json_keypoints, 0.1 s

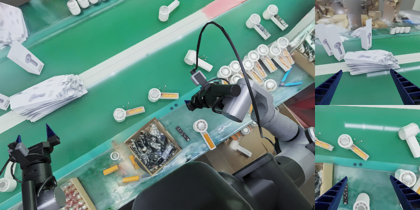R 334 -301 176, 52 13 -84, 15 -99 -5, 91. L 511 313 233, 96 -10 -27, -11 -99 -2, 103. Camera 173 -26 1023, 23 -14 -96, -52 -86 0
{"right": {"points": [271.9, -315.9, 277.4, 326.0, -245.8, 179.1, 342.7, -355.8, 173.0]}, "left": {"points": [396.2, 325.3, 265.9, 503.9, 251.5, 231.8, 518.0, 374.1, 234.3]}}

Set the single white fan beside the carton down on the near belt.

{"right": {"points": [253.3, -305.8, 267.6, 298.0, -241.1, 162.5, 311.6, -346.5, 157.3]}, "left": {"points": [388.5, 355.3, 269.0, 497.5, 283.9, 233.6, 509.5, 406.7, 238.3]}}
